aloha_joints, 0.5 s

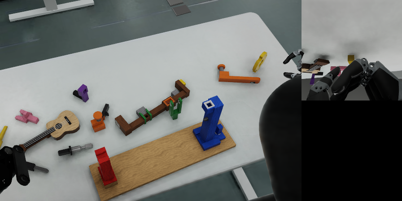R joints 18 -74 36 96 -41 -27 20, 442 -320 206, 43 90 -8, 89 -41 21, 28, tips -46 123 179, -51 174 197, -52 124 145, -72 130 134, -91 136 124. L joints -54 41 -7 -55 42 24 38, 501 506 41, 64 -31 -70, 44 90 1, 51, tips 51 104 186, 54 188 196, 55 125 144, 76 130 135, 96 133 126. Camera -14 172 858, 56 -15 -82, -26 -97 0
[-0.934, 0.721, -0.121, -0.968, 0.733, 0.413, 0.665, 0.54, 0.051, 0.104, 0.186, 0.054, 0.188, 0.196, 0.055, 0.125, 0.144, 0.076, 0.130, 0.135, 0.096, 0.133, 0.126, 0.309, -1.287, 0.626, 1.673, -0.717, -0.464, 0.345, 0.30, -0.046, 0.123, 0.179, -0.051, 0.174, 0.197, -0.052, 0.124, 0.145, -0.072, 0.130, 0.134, -0.091, 0.136, 0.124]

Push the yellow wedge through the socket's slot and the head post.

[-0.930, 0.687, -0.121, -0.922, 0.732, 0.408, 0.651, 0.35, 0.051, 0.108, 0.186, 0.055, 0.179, 0.196, 0.055, 0.125, 0.144, 0.076, 0.130, 0.135, 0.096, 0.133, 0.126, 0.309, -1.287, 0.626, 1.673, -0.717, -0.464, 0.345, 0.35, -0.046, 0.123, 0.178, -0.051, 0.174, 0.197, -0.052, 0.124, 0.145, -0.072, 0.130, 0.134, -0.091, 0.136, 0.124]
